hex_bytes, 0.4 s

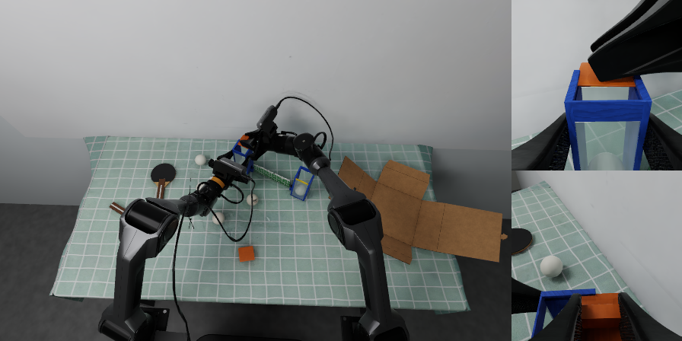R -28 764 553, -78 45 42, 47 0 88, 25. L -50 805 515, 46 12 88, 88 -1 -47, 52. Camera 911, 0 87 50, 100 0 0

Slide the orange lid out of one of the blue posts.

7FA8A380480B7FF801FFF80A7F880180B818806E22
